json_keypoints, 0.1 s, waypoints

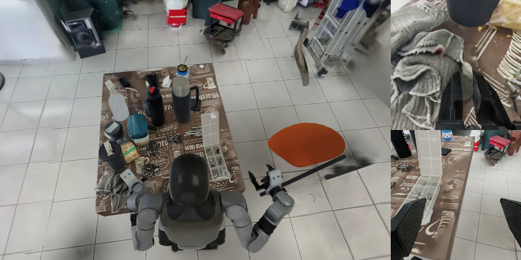R 161 -287 164, 90 33 -28, 33 -94 -4, 82. L 180 288 23, 54 50 -67, 68 -73 1, 10. Camera -174 6 1079, 51 -3 -86, -3 -100 2
{"right": {"points": [53.3, -326.1, 197.8, 144.5, -238.4, 166.1, 178.3, -334.8, 161.7]}, "left": {"points": [114.9, 228.3, 103.7, 190.3, 277.2, 22.8, 170.0, 299.0, 22.6]}}

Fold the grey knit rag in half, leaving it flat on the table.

{"left": {"points": [112.8, 229.7, 126.4, 185.2, 281.0, 44.9, 171.7, 295.8, 44.8]}}
